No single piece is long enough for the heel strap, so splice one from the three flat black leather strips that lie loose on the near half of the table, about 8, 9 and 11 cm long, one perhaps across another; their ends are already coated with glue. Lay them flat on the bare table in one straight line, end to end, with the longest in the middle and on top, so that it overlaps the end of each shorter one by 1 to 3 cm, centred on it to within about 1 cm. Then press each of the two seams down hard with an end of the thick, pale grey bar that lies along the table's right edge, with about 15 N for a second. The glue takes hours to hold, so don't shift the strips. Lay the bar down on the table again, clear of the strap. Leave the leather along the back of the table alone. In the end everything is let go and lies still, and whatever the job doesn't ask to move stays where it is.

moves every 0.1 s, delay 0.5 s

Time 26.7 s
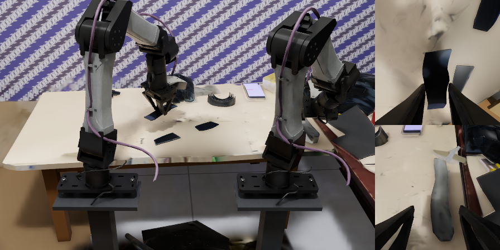C530 R596650525490575566599504511067 L481651530504599513571506430033

R504492506505499499500
R501496503
hold
hold
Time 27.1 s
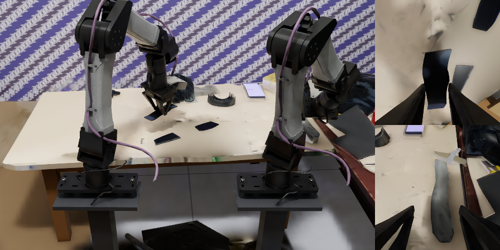C530 R596649525489573567599503513067 L481651530505599513571506430033

R500502499
R500502499
R500502498
R499502498
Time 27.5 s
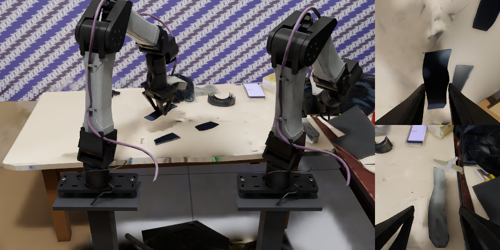C530 R597647527489570571599501514067 L481651530505599513571506430033

R499502499
R499502499
R499502499
R499502499
R499502499 L512503497499503501500
R499502499 L525506494497507501500
R499502499 L536509492496509502500
R499501499 L538515491495510503500
R498509507 L534521490494509504500
R498517514499501500500 L531523490494508504500
R499526516 L524528492494507504500
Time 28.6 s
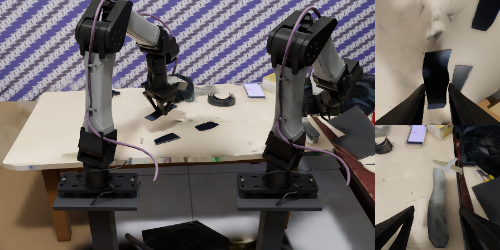C530 R597646527489569571599501514067 L482651529505599513570506429033

R500526514499503499500 L518530494494507504500
R504519511501505498500 L511527496495505504500
R506514509502505497500 L506520500497503502500
R507512508502504497500 L504513501
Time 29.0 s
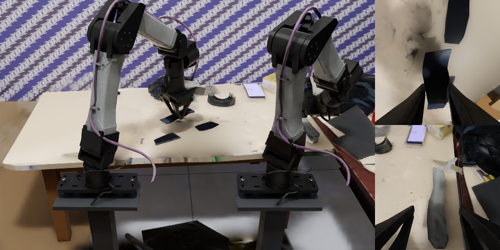C530 R597648528489570571599502514067 L495654527505599509560504420033

R506512506501504498500 L502510502499501501500
R505511505501503498500 L502511501
R504509504501503498500 L501511500
R503506503501502498500 L501510500
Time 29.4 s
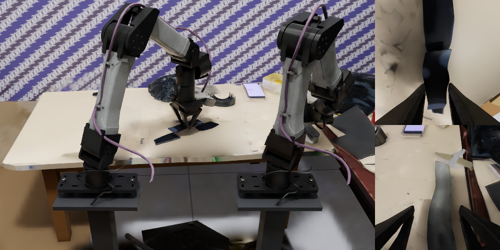C530 R595657531487571569599504514067 L501661525501600503554502416033

R503506503 L501510500
R502507502 L501511500498501502500
R502509502 L501512500498501502500
R501508501 L500512500498501502500
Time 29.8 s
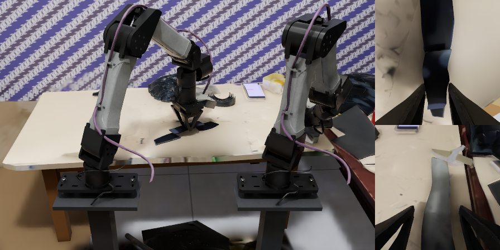C530 R596661532489570570599503513067 L502663525501600503554502416033

R502504501 L500510499
R502501501 L500508499
R501501501 L500508499
L500508499
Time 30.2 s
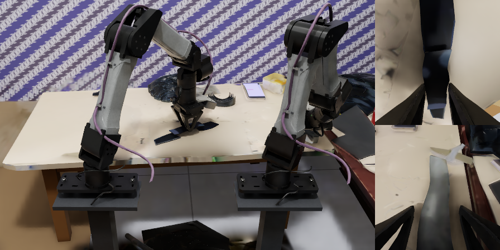C530 R596663533490570571599502513067 L502663525501600503554502416033

L500508499
L500507499
L500504500
hold
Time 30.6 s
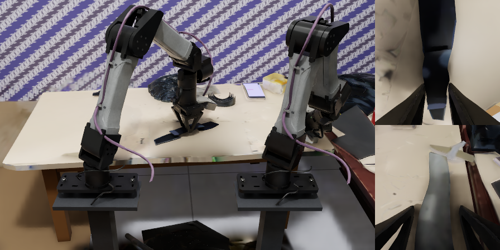C530 R596664533490570571599502513067 L502664525500600502554501416033

hold
hold
R500500500500500500460 L500500501500500500516
R500500500500500500460 L500500501500500500516
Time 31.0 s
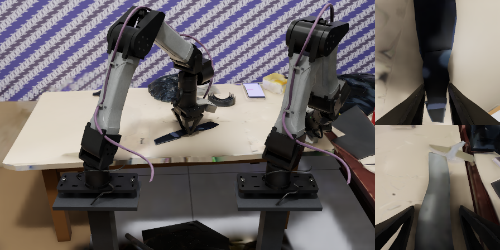C530 R597664533491570571599501512067 L502666525499600501553501415033

R500500500500500500460 L499500500500500500510
R500500500500500501462
R500500500500500501462
R500500500500500501462
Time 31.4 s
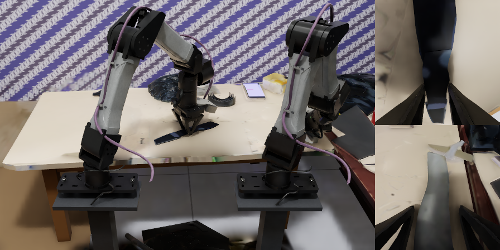C530 R597664533491570571599501511058 L502666525499600501553501415036

R500490500 L499495499501500500500
R500480500 L499490500502500499500
R496467500494503500490 L494477501
R493454501489507499490 L490463503
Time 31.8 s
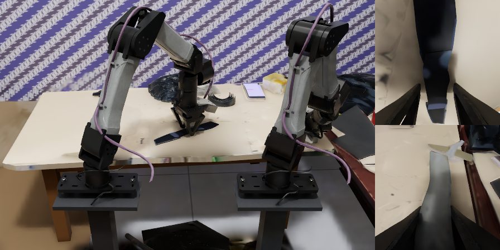C530 R597664533492570571599501511038 L502666525500600501553501415048

R485451501485510498490 L480455506
R479458495481513500490 L472453510
R472473486477515503490 L461461511
R469481482475517504490 L457469509
R468482482475518503490 L456475509498501501500
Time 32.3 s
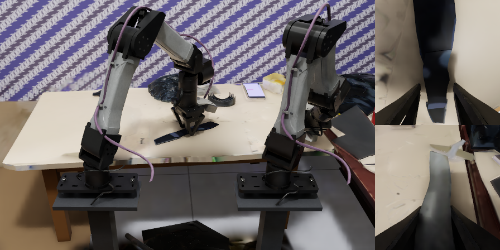C530 R595660532491573568599502510038 L502665525499600501552501415048

R468479483477519502490 L457477510
R468478484478519502490 L457479511
R468479483478520502490 L457481510
R467483483478520503490 L457482510
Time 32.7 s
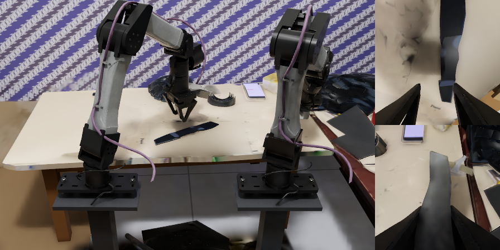C530 R587647535496581558600502504038 L494654529501600503553502415048

R467488482477520503490 L458484511
R466490481477519504490 L458485512
R465489481478519504490 L459487512501503500500
R464488482478519505490 L459489512
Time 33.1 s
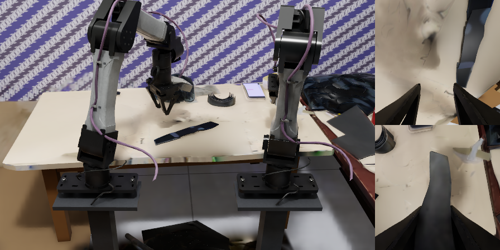C530 R573641534499592539600505492038 L480651533499600500554501416048

R463488483479518505490 L458493511
R462489483479518506490 L457498511
R460490482479517508490 L457503510498502500500
R458490482479517509490 L471504505497503500500
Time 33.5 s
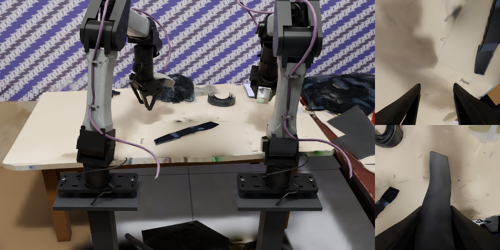C530 R560638533497598520597507478038 L466649537499600500554500416048

R457490482479517510490 L486502500498503500500
R455491483479516510490 L497499497498503500500
R454491483479516511490 L500498497
R469491484484512508490 L500498497
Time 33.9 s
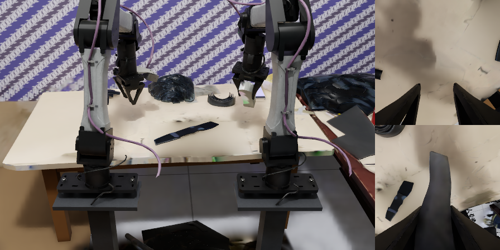C530 R547637533494600503593507463038 L453648542500600502554502416048

R472491485485511508490 L500498497
R475491486487511508490 L500499497
R473492488487510508490 L500499498
R480493489490507506490
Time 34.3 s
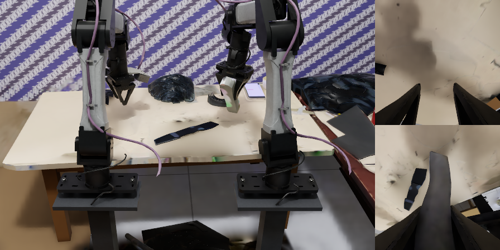C530 R531637531482597485585508448038 L447649544500600501553501415048

R482493490491506505490
R485492492492505505490
R485492492492505505490
R486493493492504504490
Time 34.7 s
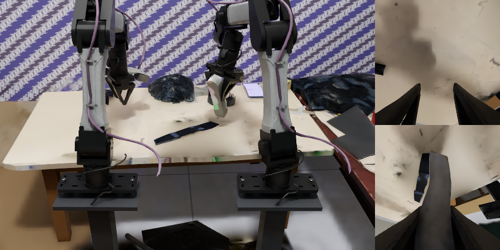C530 R524637529474594478579508440038 L447648543500600500553501415048

R488493493493504503490
R488493493494503503490
R490493492494503503490
R490493493494503504490
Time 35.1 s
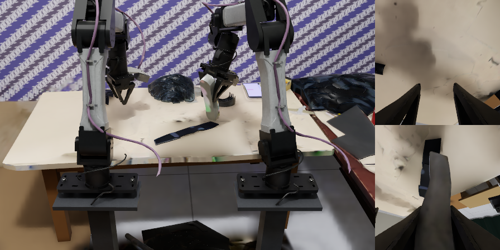C530 R519637528467591474575508435038 L447648543500600500553500415048

R492493495495502503490
R495494495496501502490
R497493496497501501490
R498493496
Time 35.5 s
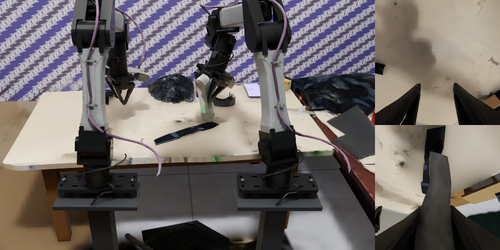C530 R515638528464589471573508432038 L447648543500600500553500415048

R498493496
R498493496
R499494496
R500495496
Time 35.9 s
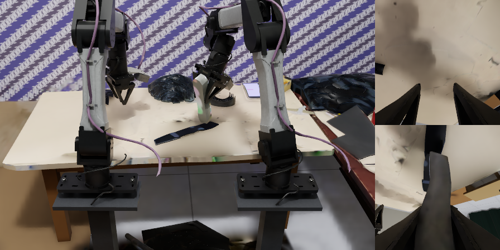C530 R513638527462587470571507430038 L447648543500600500553500415048

R501497496
R501499497
R501500498
hold
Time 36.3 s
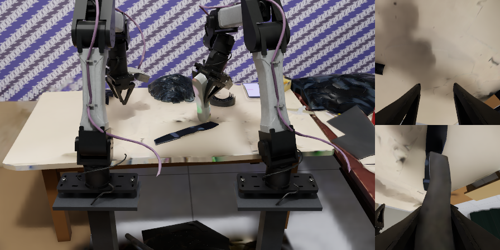C530 R513637527461587470571508430038 L447648543500600500553500415048

hold
hold
R500503501499499500490
R500505501
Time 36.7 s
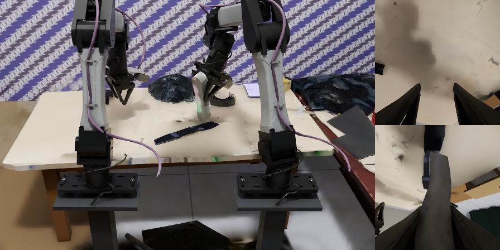C530 R513636526461586468571506430038 L447648543500600500553500415048

R499508502498499500490
R499509503498499500490
R499509503498499500490
R499509504498499499490
R499509504
R499509504498499499490
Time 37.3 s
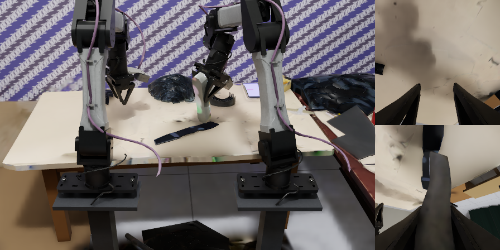C530 R513637526461586467571505429038 L447648543500600500553500415048

R500509503
R501509503
R504511502499499497490
R506515502499499496490
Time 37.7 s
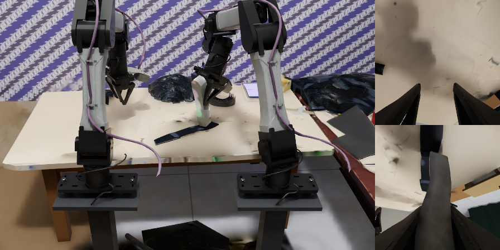C530 R512640527462585464571502429038 L447648543500600500553500415048

R509523502499498493490
R513530502499498491490
R517539502498497488490
R521548502498497485490
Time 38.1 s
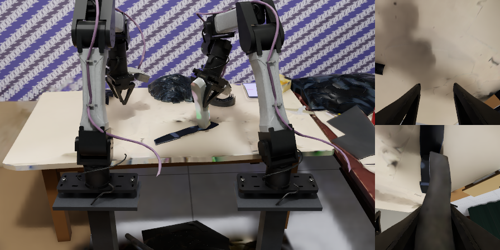C530 R512642527463585463571500429038 L447648543500600500553500415048

R521547501498497485490
R521546501498497485490
R521545501498497485490
R521545501498497485490
R521545501498497485490
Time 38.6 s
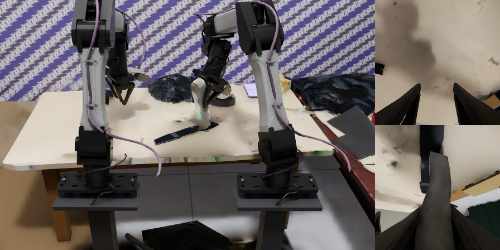C530 R512642527463585462571499429038 L447648543500600500553500415048

R521545501498497485490
R521545501498497485490
R521545501498497485490
R521545501498497485490
R521545501498497485490
R521545501498497485490
R521545501498497485490
R515533501499498489490
R510521501500498494490
R505510501500499497490
R499498500501499501490
R500490498504499502490
R502482496507499503490
R503473493510500503490
R504464492512500504490
R490469488510495504490
R477481483506490503490
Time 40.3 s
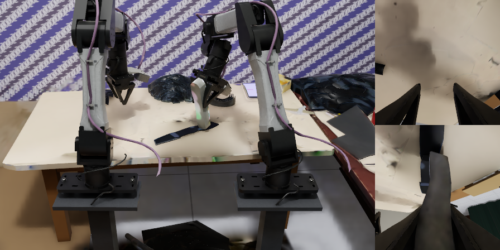C530 R512642527463585462571499429038 L447648543500600500553500415048

R469496478502486501490
R470501480501487500490
R477503486501490501490
R487503494501495500490
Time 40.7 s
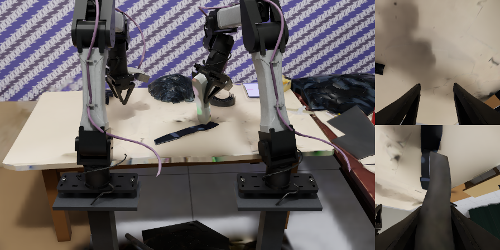C530 R512634525460586469571507430038 L447648543500600500553500415048

R490504497501496500490
R490503498501496501490
R488503497502495501490
R489503498502495501490
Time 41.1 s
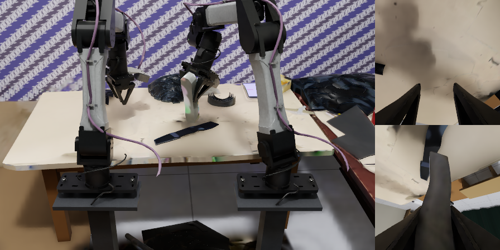C530 R503633518464586464580508440038 L447648543500600500553500415048

R490503499502496501490
R490503500502496501490
R490503500502496501490
R490502500502496501490
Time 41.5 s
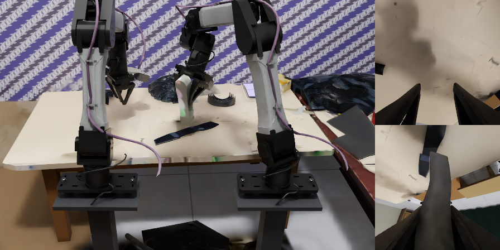C530 R499634516467586462583507444038 L447648543500600500553500415048

R493502501502497501490
R496501503
R498501504
R498501504
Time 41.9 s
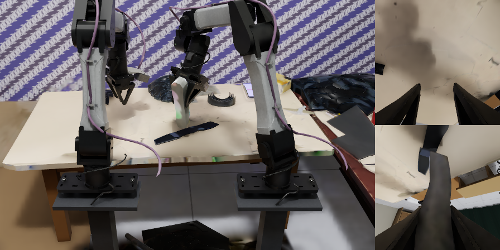C530 R497635514469586460585507447038 L447648543500600500553500415048

R499501504
R499501503
R499501503
R499501503
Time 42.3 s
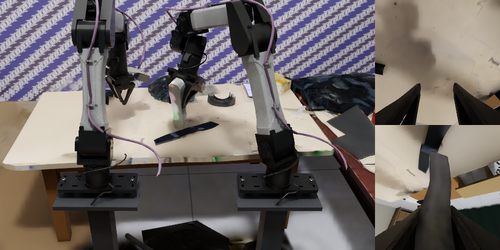C530 R495635513469586459586507449038 L447648543500600500553500415048

R499501503
R499501502
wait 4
R499504502
R496507503499500499490
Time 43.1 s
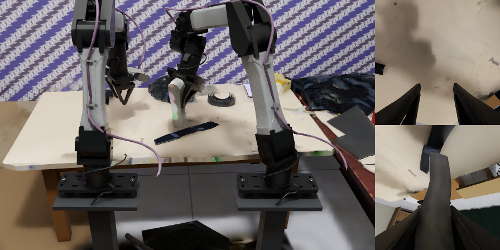C530 R494635514469586460586508450038 L447648543500600500553500415048

R496510504498500498490
R497511503498500498490
R498510502497500498490
R499508501498500498490
R499509501498500498490
R500509500497500498490
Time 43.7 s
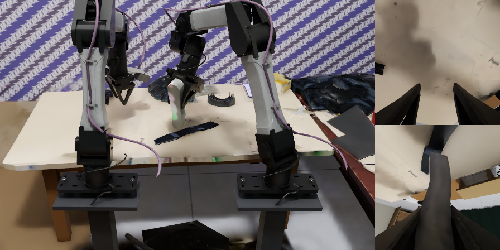C530 R494637514469586460586508450038 L447648543500600500553500415048

R500509501498500497490
R501509501498500497490
R504511500499500496490
R506516500499500494490
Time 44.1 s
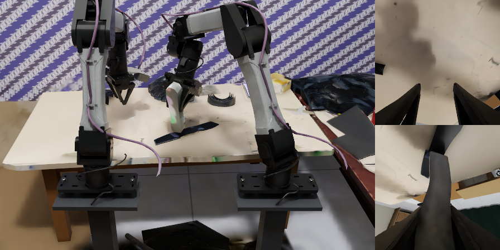C530 R493640516471586458587505450038 L447648543500600500553500415048

R510524501499499491490
R513531501499499489490
R518540501499499486490
R523549502499498482490
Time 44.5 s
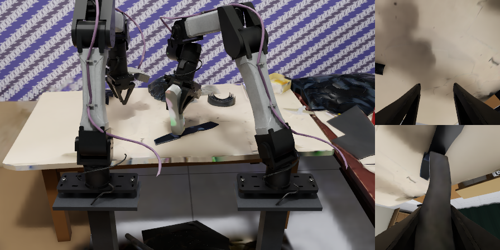C530 R492642516472585456587503450038 L447648543500600500553500415048

R522549502499498482490
R522548501499498483490
R522547501499498483490
R523547501499498483490
R522547501499498483490
